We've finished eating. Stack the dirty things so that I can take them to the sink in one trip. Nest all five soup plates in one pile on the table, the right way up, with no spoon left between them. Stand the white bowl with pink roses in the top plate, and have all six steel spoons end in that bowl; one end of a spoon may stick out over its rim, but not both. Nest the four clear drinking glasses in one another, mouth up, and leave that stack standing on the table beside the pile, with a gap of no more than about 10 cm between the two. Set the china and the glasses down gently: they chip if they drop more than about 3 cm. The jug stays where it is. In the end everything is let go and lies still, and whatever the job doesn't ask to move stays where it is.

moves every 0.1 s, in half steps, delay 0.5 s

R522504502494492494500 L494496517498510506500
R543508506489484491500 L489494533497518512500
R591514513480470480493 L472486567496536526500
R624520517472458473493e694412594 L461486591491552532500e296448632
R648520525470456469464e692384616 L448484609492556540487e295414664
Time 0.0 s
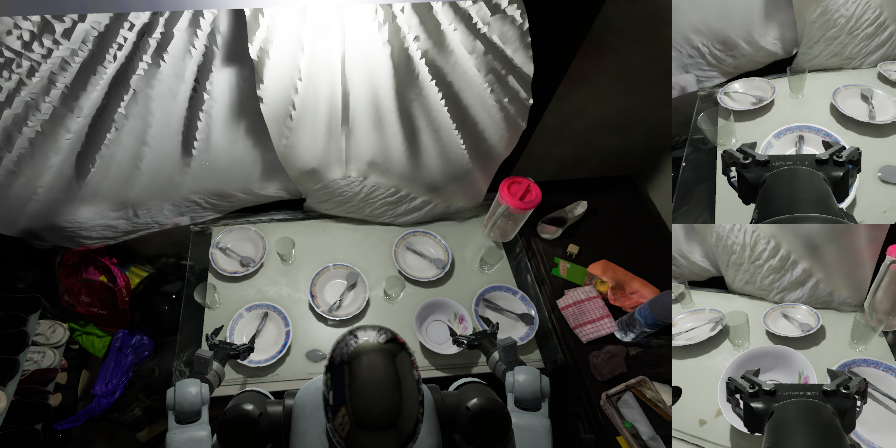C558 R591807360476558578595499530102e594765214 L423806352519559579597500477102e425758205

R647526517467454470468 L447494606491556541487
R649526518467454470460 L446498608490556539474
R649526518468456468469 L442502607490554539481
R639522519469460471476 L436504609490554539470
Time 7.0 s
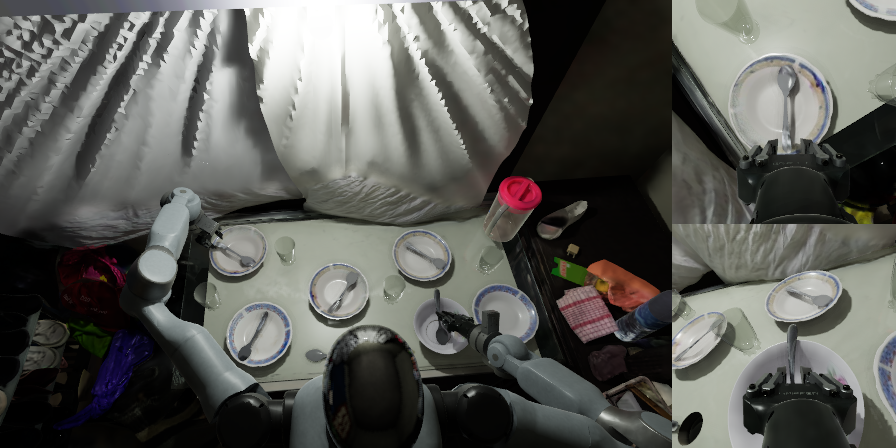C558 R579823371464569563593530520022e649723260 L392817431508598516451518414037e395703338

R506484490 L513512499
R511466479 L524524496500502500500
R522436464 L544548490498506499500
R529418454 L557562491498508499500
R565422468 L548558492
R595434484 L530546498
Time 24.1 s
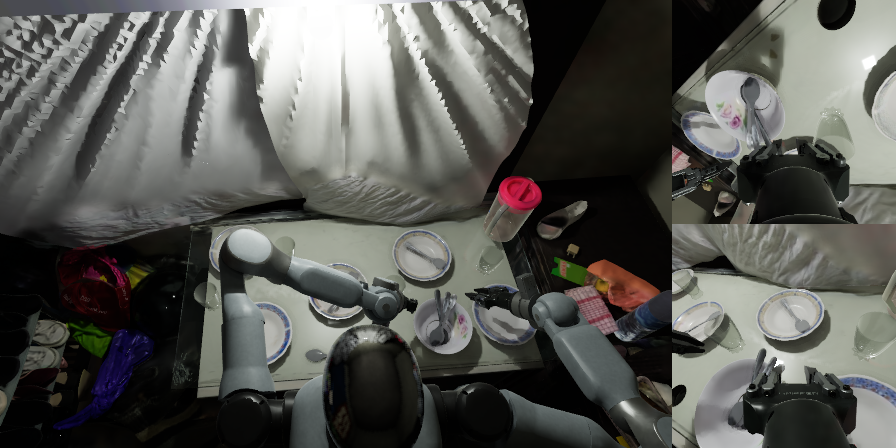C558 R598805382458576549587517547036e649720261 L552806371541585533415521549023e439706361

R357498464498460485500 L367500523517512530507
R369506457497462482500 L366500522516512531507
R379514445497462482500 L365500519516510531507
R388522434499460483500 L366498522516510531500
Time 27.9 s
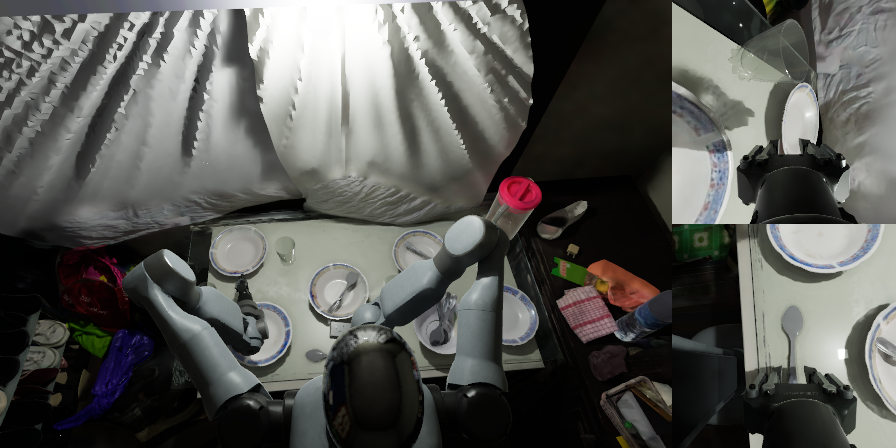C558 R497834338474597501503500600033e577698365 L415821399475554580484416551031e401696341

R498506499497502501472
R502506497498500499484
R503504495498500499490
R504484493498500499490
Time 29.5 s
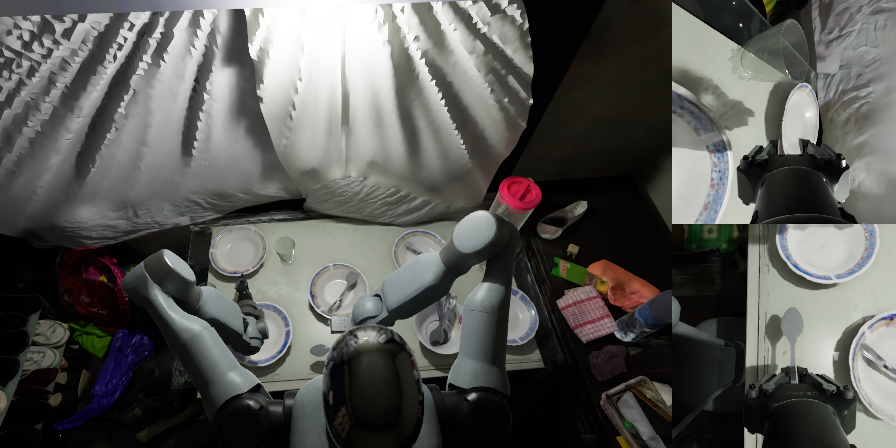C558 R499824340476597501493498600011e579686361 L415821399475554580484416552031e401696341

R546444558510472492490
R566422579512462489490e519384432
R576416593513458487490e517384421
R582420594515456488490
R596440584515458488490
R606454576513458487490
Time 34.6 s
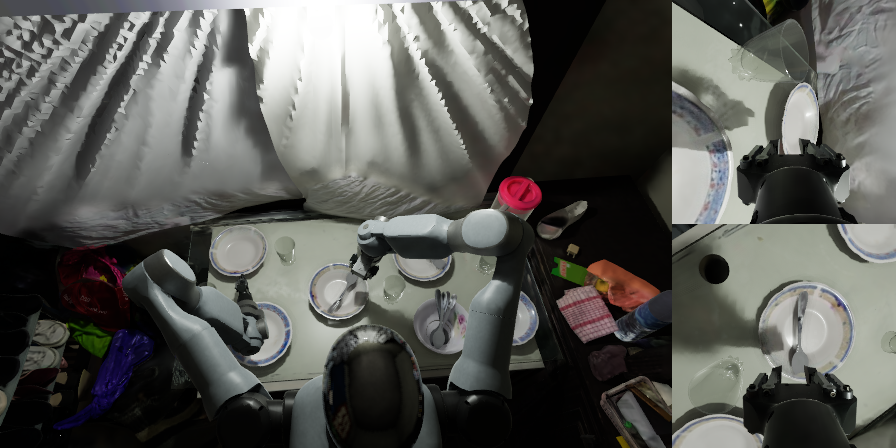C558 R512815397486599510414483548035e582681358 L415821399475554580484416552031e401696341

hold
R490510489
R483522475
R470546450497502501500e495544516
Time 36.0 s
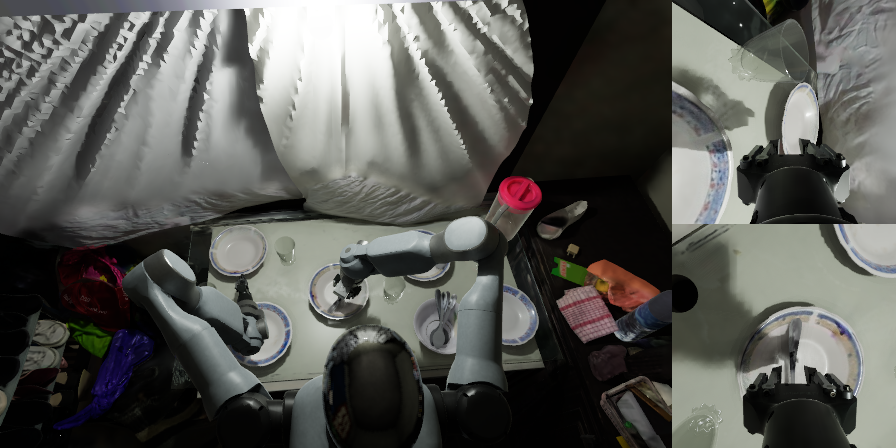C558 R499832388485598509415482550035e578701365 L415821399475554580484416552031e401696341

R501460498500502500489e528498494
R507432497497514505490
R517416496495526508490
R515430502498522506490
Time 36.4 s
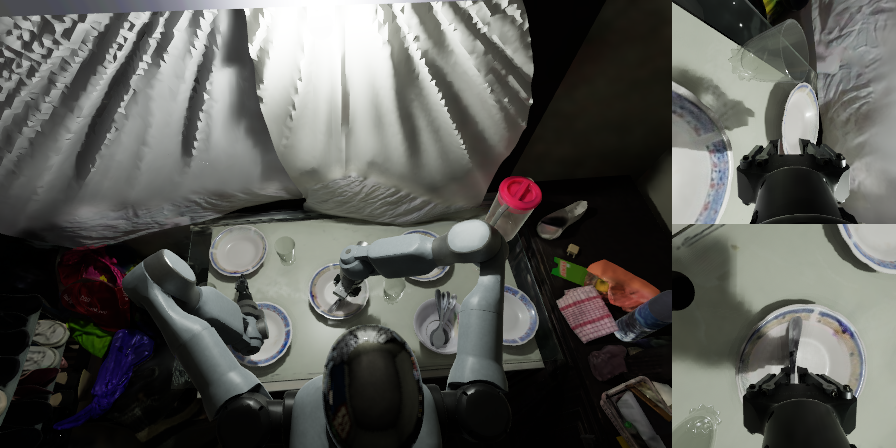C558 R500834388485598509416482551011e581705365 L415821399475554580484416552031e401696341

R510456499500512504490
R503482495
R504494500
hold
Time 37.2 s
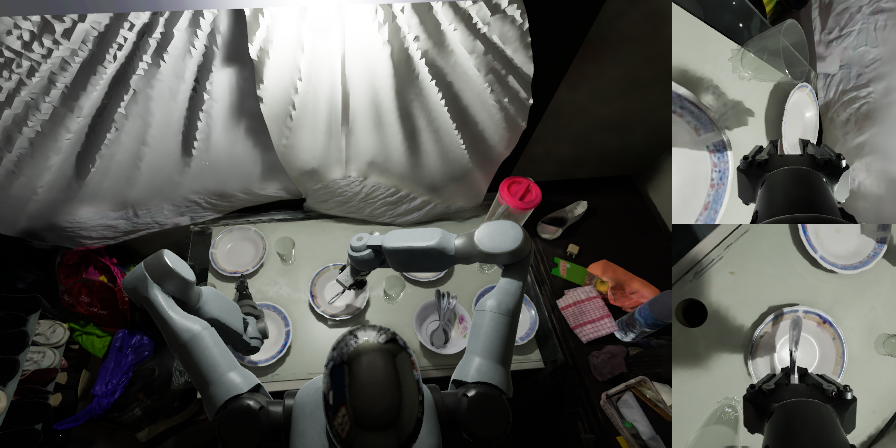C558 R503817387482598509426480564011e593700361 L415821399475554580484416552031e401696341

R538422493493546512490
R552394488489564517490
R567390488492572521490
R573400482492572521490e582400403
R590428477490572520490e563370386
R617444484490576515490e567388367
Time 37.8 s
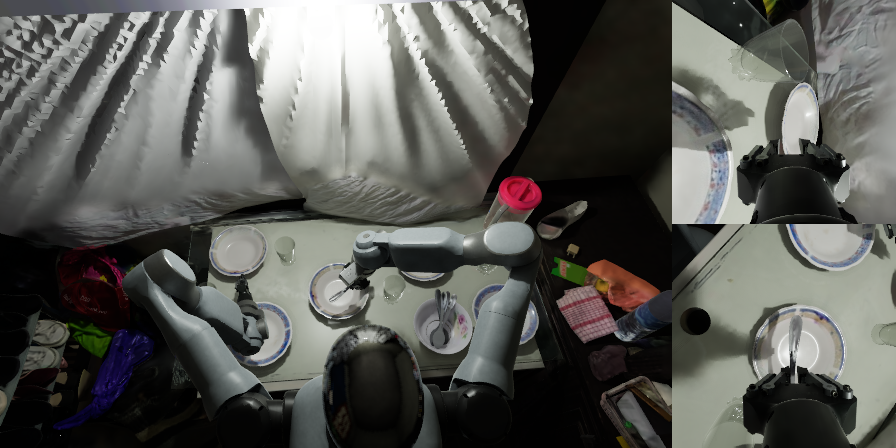C558 R506811386480598509436480575011e599698358 L415821399475554580484416552031e401696341

R635474477490576515490
R635492469489574517490
R633512461486574519490
R627520467487574520490
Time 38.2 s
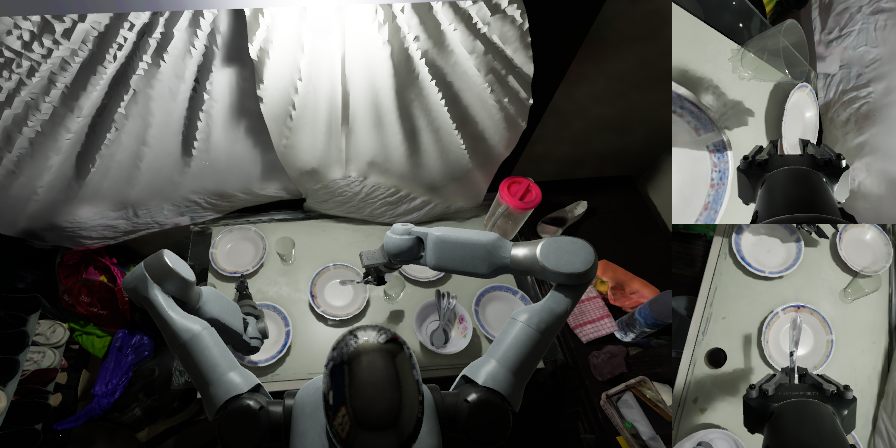C558 R516793383472595511478482596011e617691345 L415821399475554580484416552031e401696341

R617544468487574520490
R606560470487574520490e551572381
R586580472488566519490e532556419
R570590478490558515490
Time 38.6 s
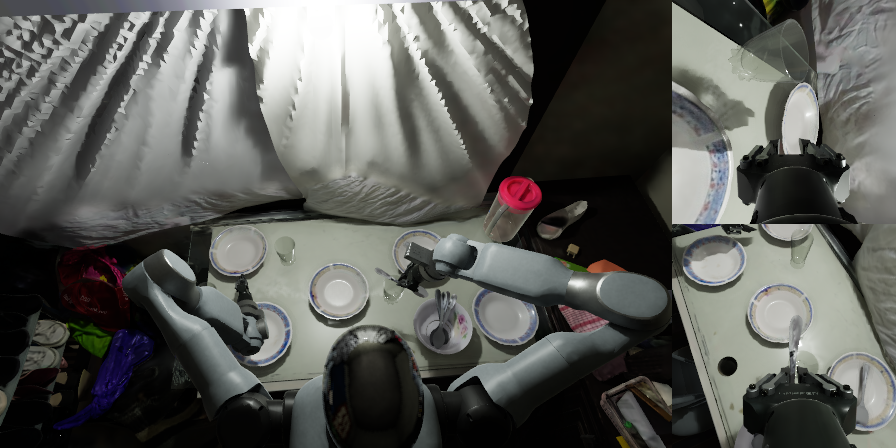C558 R544786378468592522541493591011e634679314 L415821399475554580484416552031e401696341

R545596481492534509490
R522596488495514504490e512548519
R508582495498506503490e507542526
R506568494
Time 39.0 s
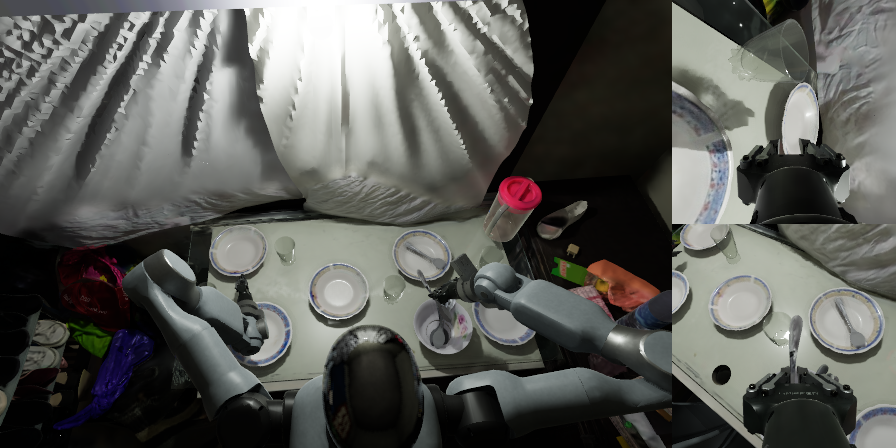C558 R568795373469590531582508557011e647689290 L415821399475554580484416552031e401696341

R502544497
R501526498e495490530
R502512501498502499514e489460540
R507510497498500496514
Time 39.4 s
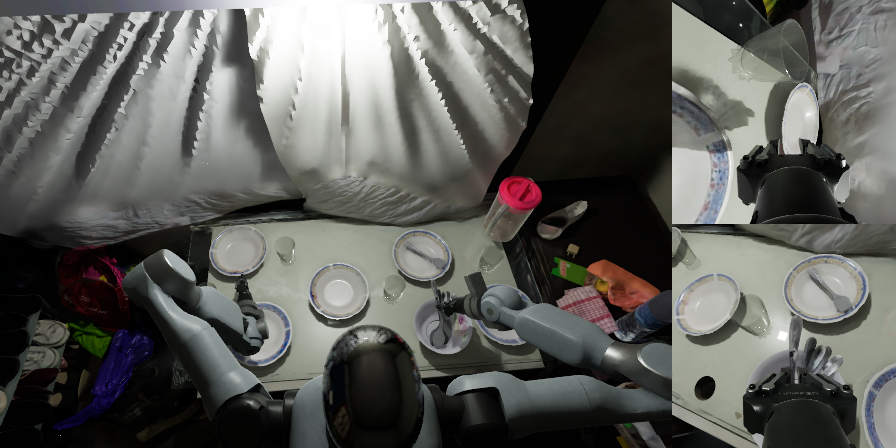C558 R575813371471589535591515538011e650698287 L415821399475554580484416552031e401696341

R506506499501500498511
R504502500e497490508
Re497490508
hold
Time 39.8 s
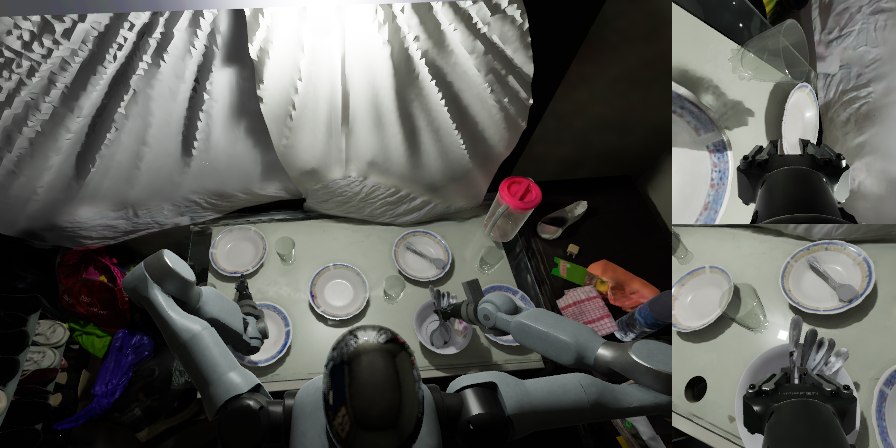C558 R575821370470589534592516537012e650703290 L415821399475554580484416552031e401696341

hold
hold
R503484495
R508468491
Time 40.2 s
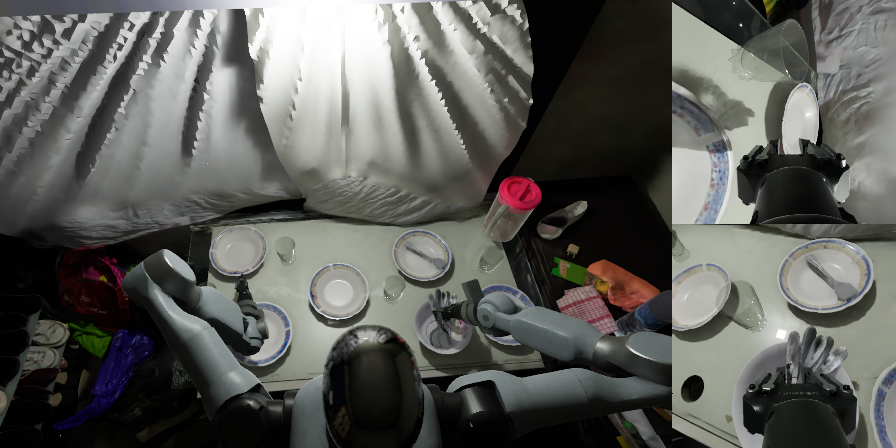C558 R576822371471589535592515537023e649699293 L415821399475554580484416552031e401696341

R514436485
R522416481e457372475
R527424510502492494500
R528442539501486491500
R523468590500476488500
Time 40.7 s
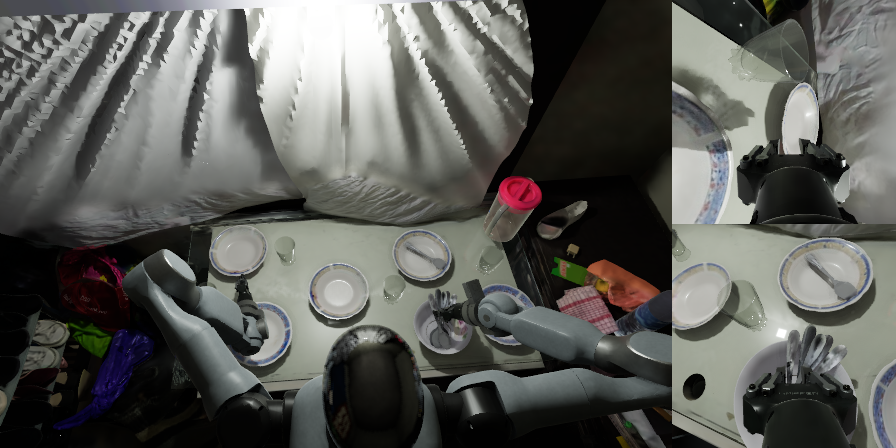C558 R576820369471589534592516536023e648696292 L415821399475554580484416552031e401696341

R523488625500468486500e469486613
R522498641501468487509e439464646
R526504639500466481509
R522522630499466483510
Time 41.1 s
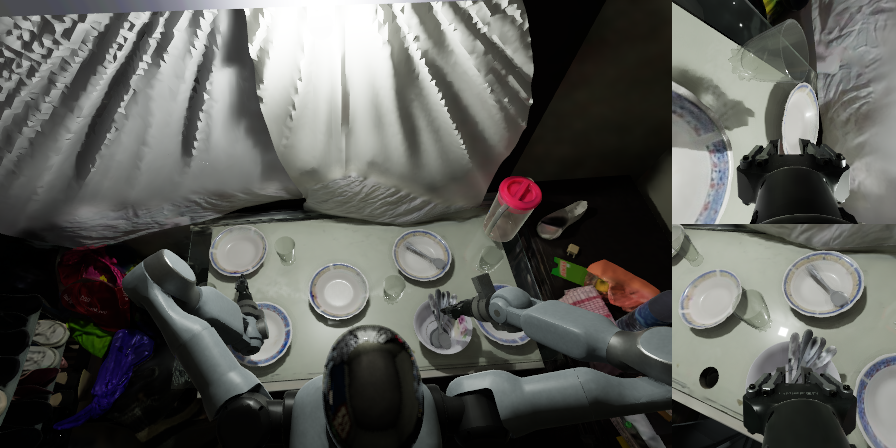C558 R579806368471590532590515540023e642679291 L415821399475554580484416552031e401696341

R520536626500466486505
R519556602500470486500e423528619
R517566589500472486500e429540604
R510554556499480490500
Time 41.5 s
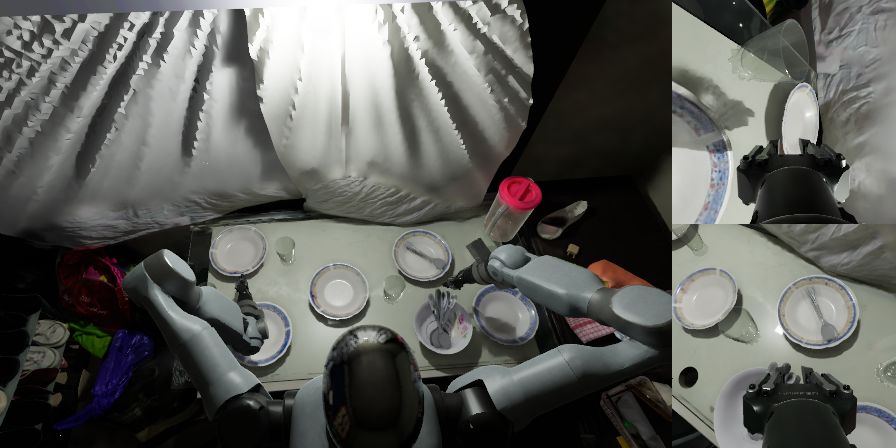C558 R583804390472593524580508560028e635676310 L415821399475554580484416552031e401696341

R508534540502490494500
R503514518
R497502508
R497498505
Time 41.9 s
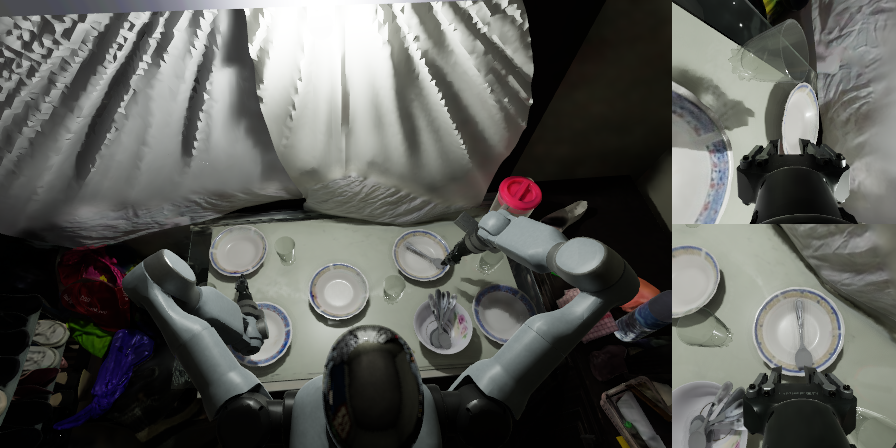C558 R586812412477596517564502577035e621678334 L415821399475554580484416552031e401696341

R497498505
R495498504
R496498502
hold
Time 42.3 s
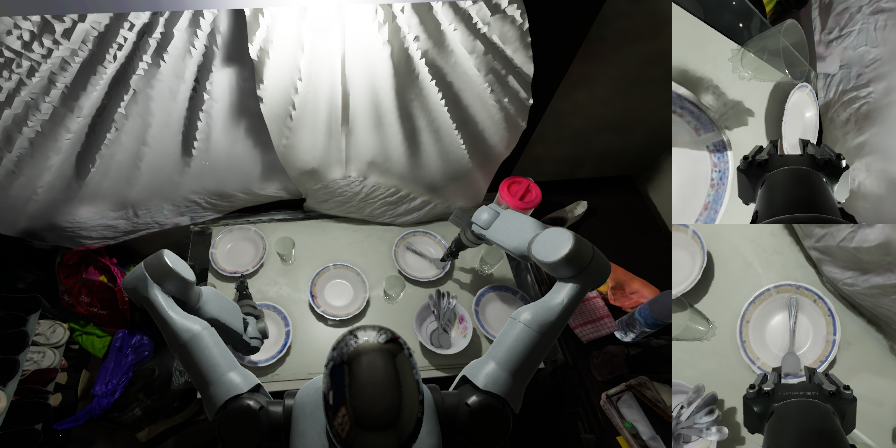C558 R587818418479597515558500581035e615683343 L415821399475554580484416552031e401696341

hold
hold
R485512509
R471524520500502500500
R450542535500506500500
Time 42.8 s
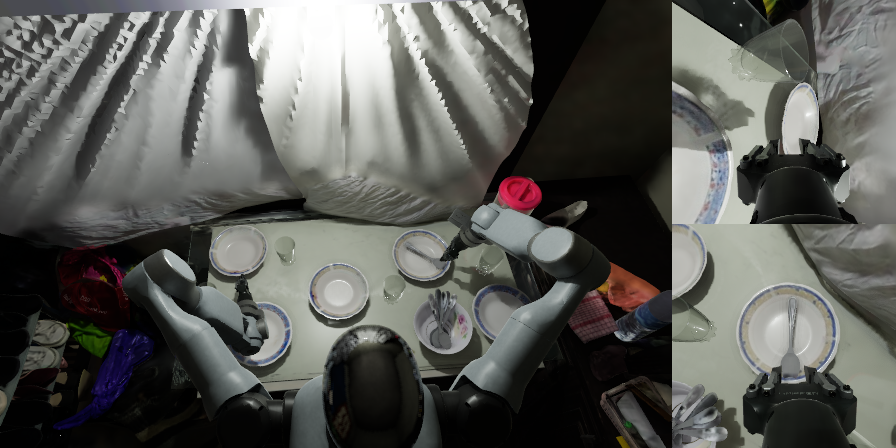C558 R587818418479597515558499581035e614683343 L415821399475554580484416552031e401696341

R439556544500508500500
R447556535
R466550524
R486536515
R493524507
R500512504500502500465
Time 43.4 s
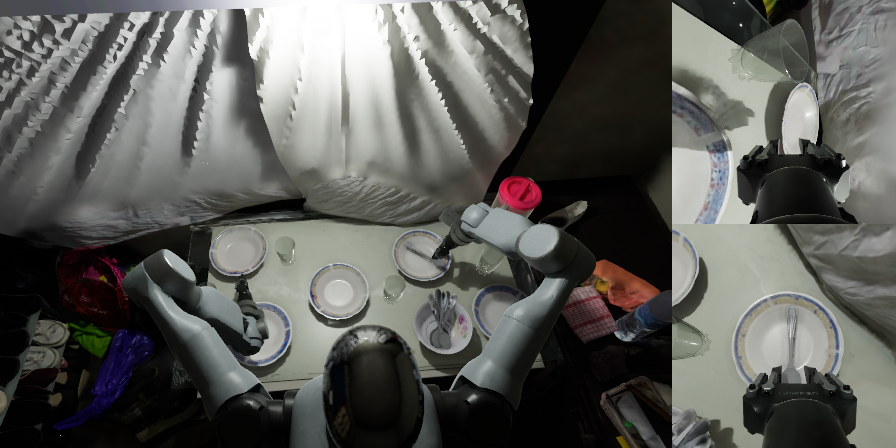C558 R579824423479596516560499580035e610687348 L415821399475554580484416552031e401696341

R501506503500502500465
R501500503500502500477
R502500501500502500489
R502482501500500500489
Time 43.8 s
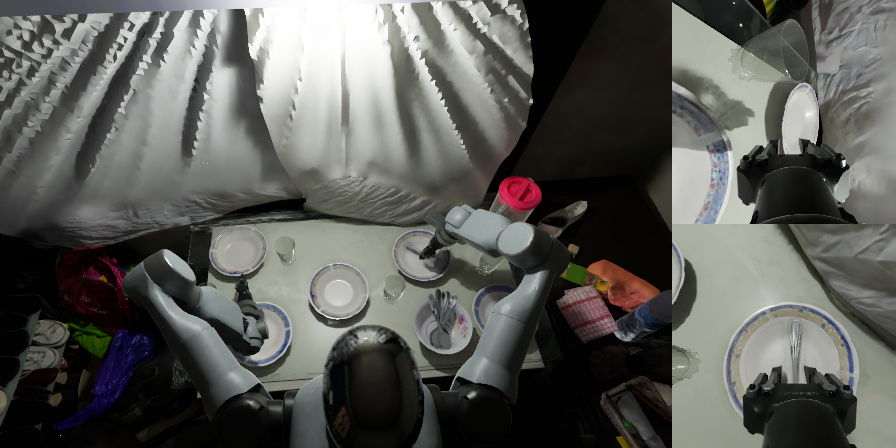C558 R573833427479597516561500579035e605695355 L415821399475554580484416552031e401696341

R503466499500500500489
R504440493502506504490
R507428481503512507490
R506442483501510506490
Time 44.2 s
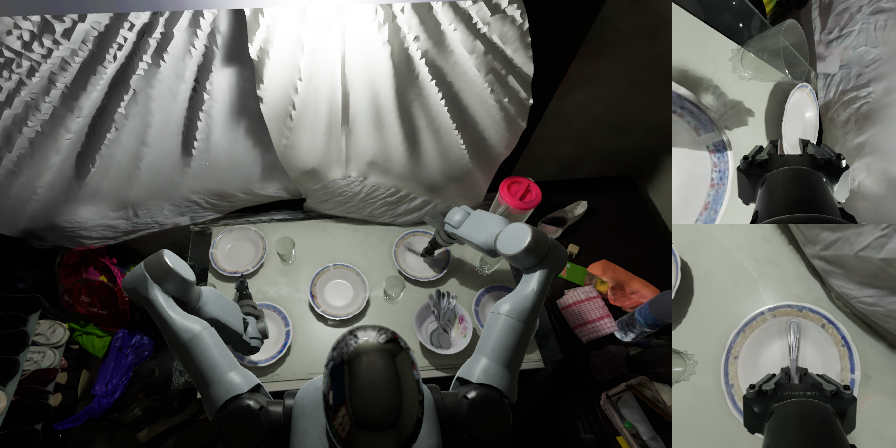C558 R572834428479597516561500579012e605696355 L415821399475554580484416552031e401696341

R501462487501506503490
R503484492e498480492
R505496496e494488498
R505502496
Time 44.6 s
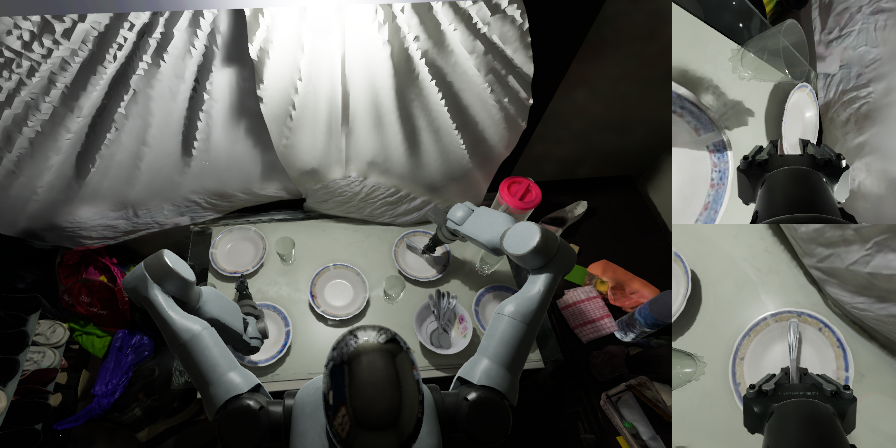C558 R572825427478596518563500577012e607691352 L415821399475554580484416552031e401696341

hold
hold
hold
hold
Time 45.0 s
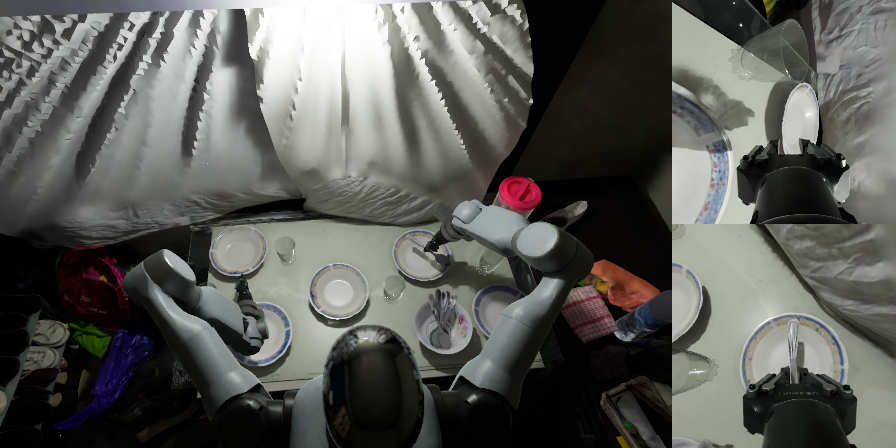C558 R572818425477595519566501575012e610685348 L415821399475554580484416552031e401696341

R502484489501506506490
R502468478504512509490
R506436457507524516490
R506412435509534523490
R506418412510536525490
R502436395509536527490e598490349
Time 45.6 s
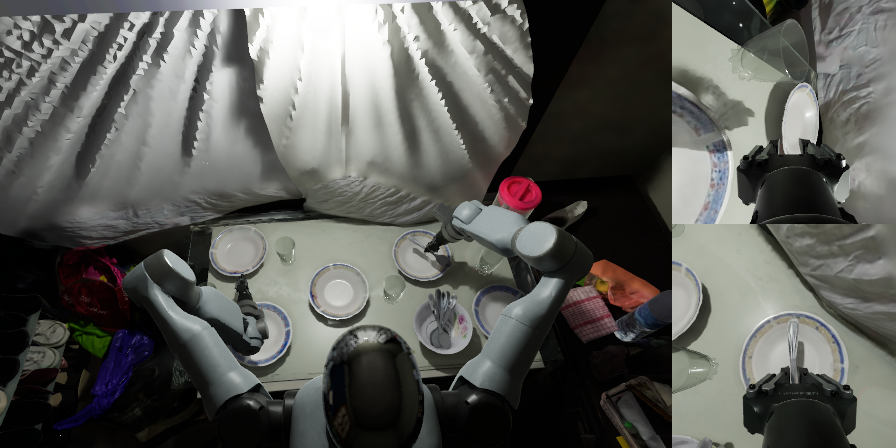C558 R573818425477595519567501574012e611684346 L415821399475554580484416552031e401696341

R501468378508536529490e598526337
R502488369511536528490
R499506370509534527490
R486504418504520519490
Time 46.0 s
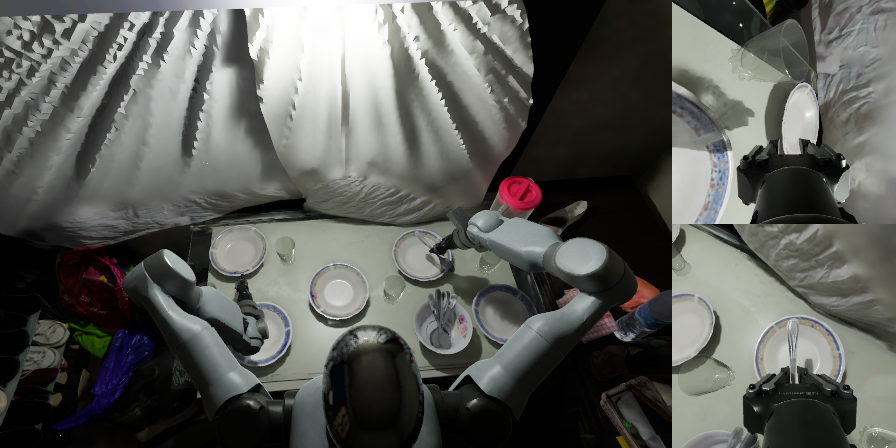C558 R575804416471590531580506560012e625679329 L415821399475554580484416552031e401696341

R493506418505522518490
R507526417510526518490
R506558400503524518490
R503574438498514511490
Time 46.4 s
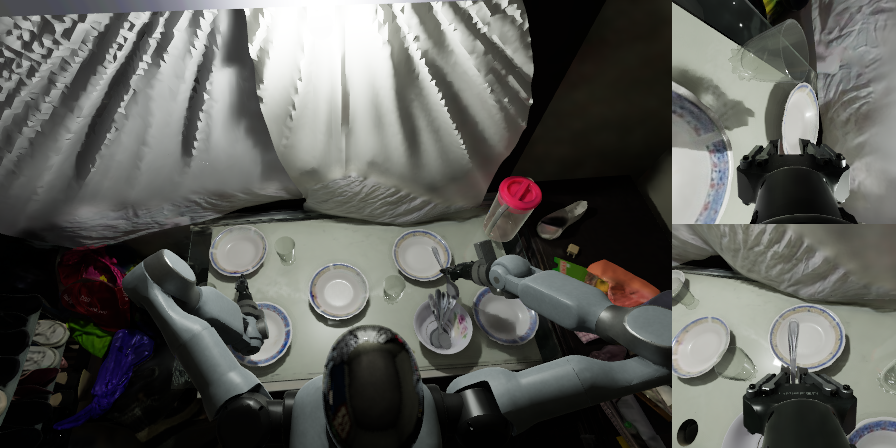C558 R579799393466582547591517537012e643683298 L415821399475554580484416552031e401696341

R500584469496506502490
R500572493
R499558497
R501536503
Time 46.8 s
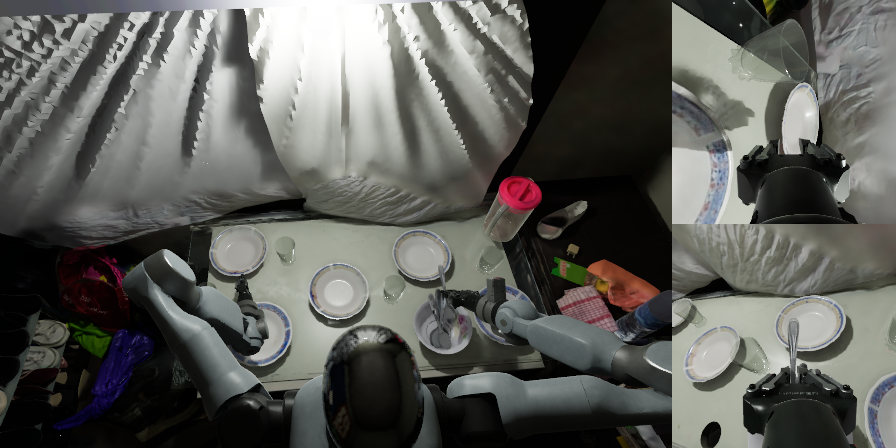C558 R579802377464573558593528523012e645684284 L415821399475554580484416552031e401696341

R502524501
R502512501500500500514
R500506500500500500513
R500502500500500500511
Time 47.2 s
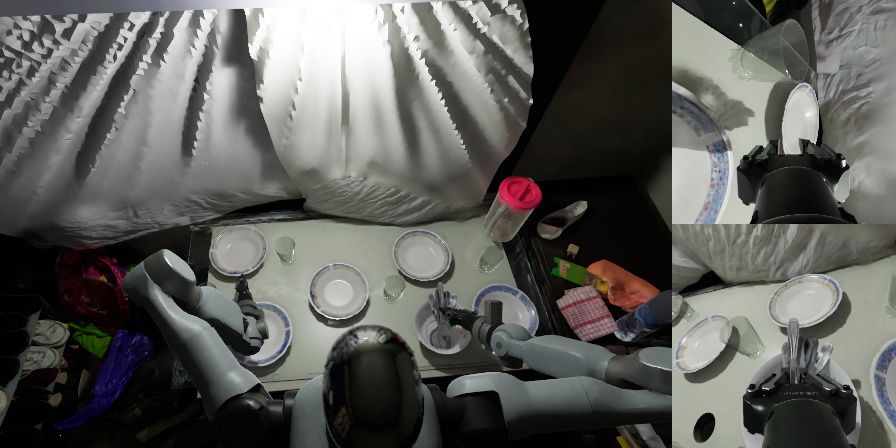C558 R579816371465573559593530518012e649693285 L415821399475554580484416552031e401696341

hold
R501504498
R501504498
R501504498
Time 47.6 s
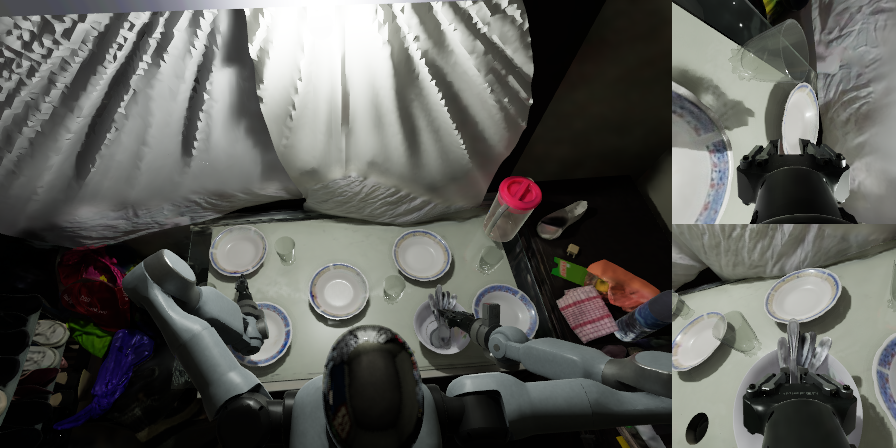C558 R579820372465573559593531518017e650699284 L415821399475554580484416552031e401696341

R503504499
R503502499
hold
hold
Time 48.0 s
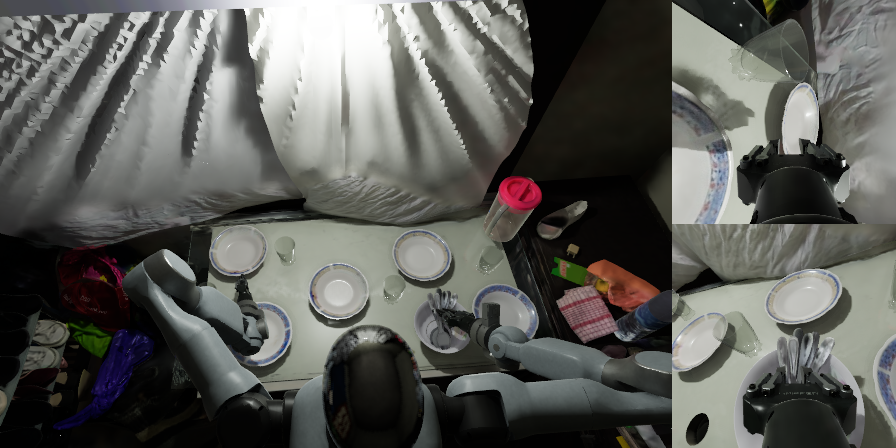C558 R578820372464572559593531518023e650698284 L415821399475554580484416552031e401697342

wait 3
R507484488 L498510511
R513468480 L494522520
R513438468 L488538537
R517416461 L484548551
R513432468 L485540554
R507454478 L485530550
R496476491 L492520535502502501494
R494488501 L495512523500502500494
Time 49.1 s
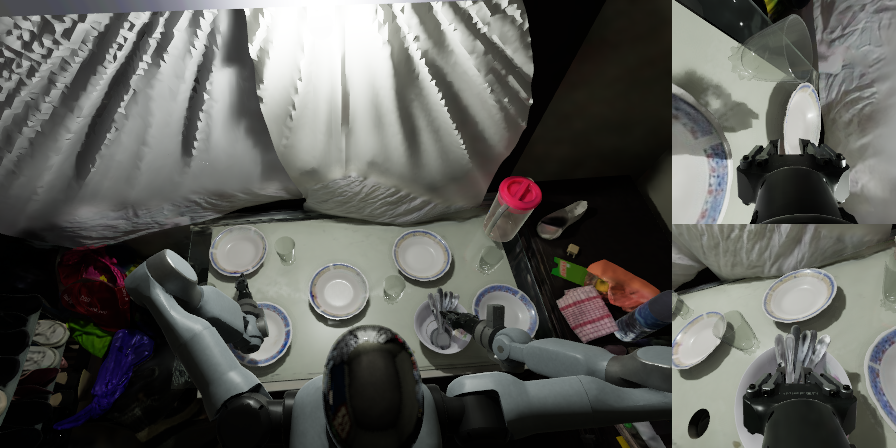C558 R581817368465573559594531517023e647690285 L414825401475554580483416552031e401699343

R491492504 L500506512500500500470
R491492504 L500502507500500500473
R491492504 L503502502500500500484
R491492504 L501504498
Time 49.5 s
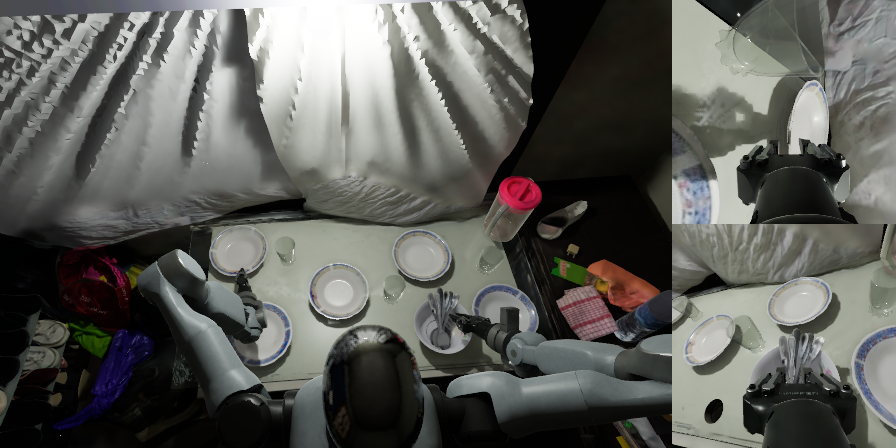C558 R585806362466574558594530517024e639672285 L411832410475554580484416552031e404704346

R493494503 L502506497
R496496502 L502506497
L502506497
L502504497
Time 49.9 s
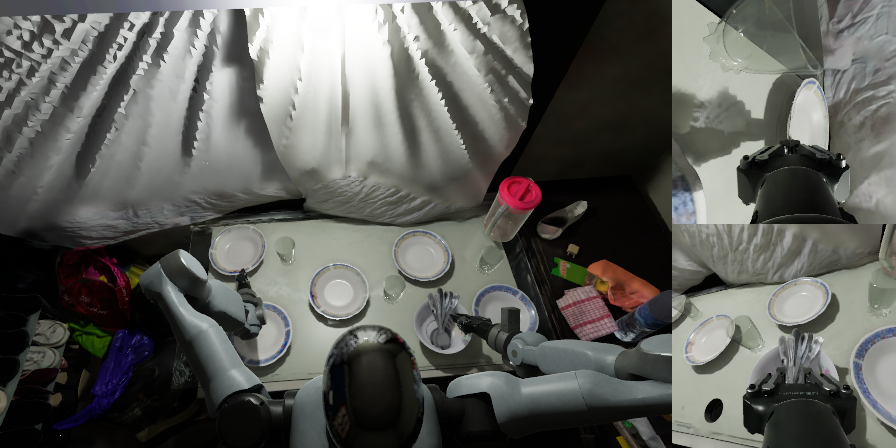C558 R585806362466573558594530517024e639671285 L410833413475554581484416551003e404706346

L502504497
L502504497
L502504497
L502504497
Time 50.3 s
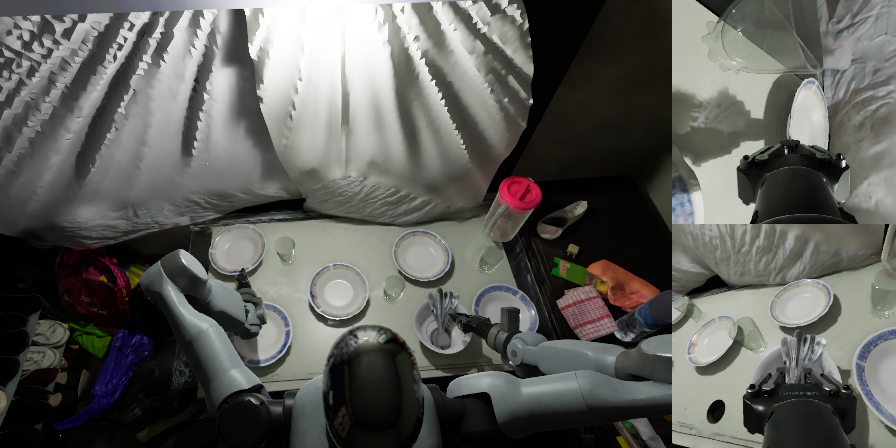C558 R584805363465573559593531518024e638671284 L410833413475553581484415551003e404705346

L502504497
L502504497
L502504497
L502502497
L500502496
L500502496
L502502497
L502502497
hold
R517494492500508507500 L501482498502500501497
R532490483500518514500 L502462497
R575490464497538527500 L500416500506502502497
R599484451495552537500 L499374509512504503498
R622494442494558539507 L517366503508508503498
R623498440495558542507 L533376493504512500498
R621512439495558542509 L556396483504518500498
R616524440495558542506 L566418473502520501498
R598552446496558545505 L591448461500526500497
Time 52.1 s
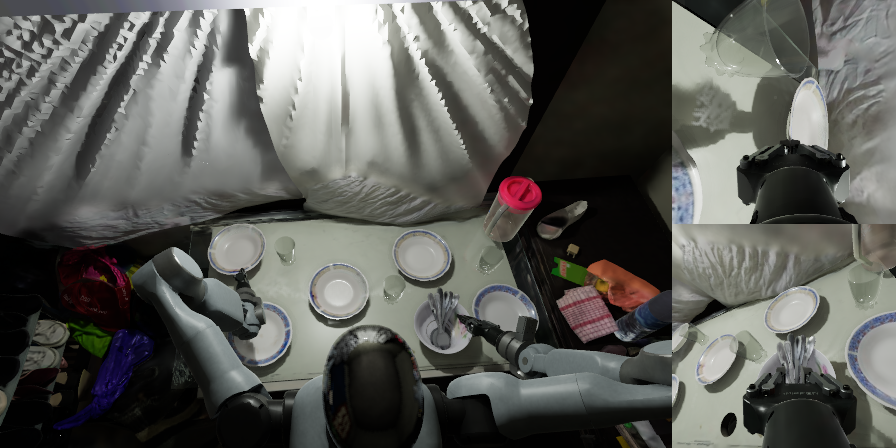C558 R592801359464566566588547500024e637668282 L411824411476554581485416551003e403697343

R586574450496558545500 L608462457502530501498
R564588458495552542500 L616480448500532500498
R555590466495546537500e534590450 L624482450502534501498
R534566476496532526500e516568422 L626486447502536501498
